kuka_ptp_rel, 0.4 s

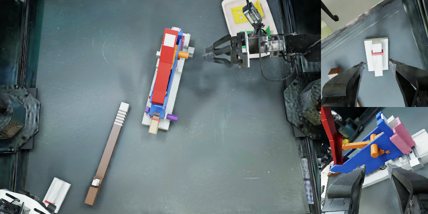R joints -43 -7 66 -49 -54 65, 128 -126 139, 7 97 -24, 73 -21 -65, 31. L joints -61 -4 36 1 57 55, -245 320 72, 1 -1 -100, 46 89 0, 38. Camera -199 8 874, 24 0 -97, -4 -100 -1

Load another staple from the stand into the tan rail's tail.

R: GRIP(31.3)
L: PTP_REL {A1 0.13, A2 1.85, A3 2.24, A4 -0.53, A5 -4.35, A6 -1.28}
L: GRIP(37.7)
